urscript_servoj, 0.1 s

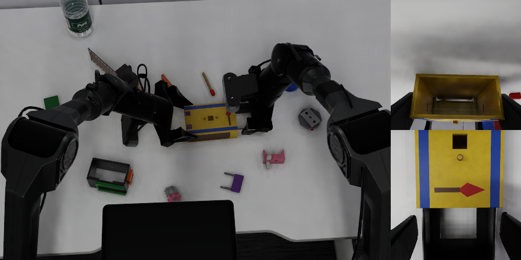R joints 18 122 -84 21 53 -90, 389 -117 40, -1 34 -94, 100 6 1, 75. L joints -22 128 -78 -67 44 -66, 383 4 29, 5 -71 -71, 100 7 0, 72. Camera -193 17 1144, 45 -2 -89, -5 -100 0
servoj([0.3108, 2.1368, -1.4734, 0.3746, 0.9334, -1.5648]) # right
rq_move(64) # right
servoj([-0.3772, 2.2289, -1.3610, -1.1643, 0.7642, -1.1495]) # left
rq_move(71) # left

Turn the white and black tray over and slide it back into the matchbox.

servoj([0.2884, 2.0816, -1.5099, 0.3499, 1.0297, -1.5367]) # right
rq_move(67) # right
rq_move(103) # left
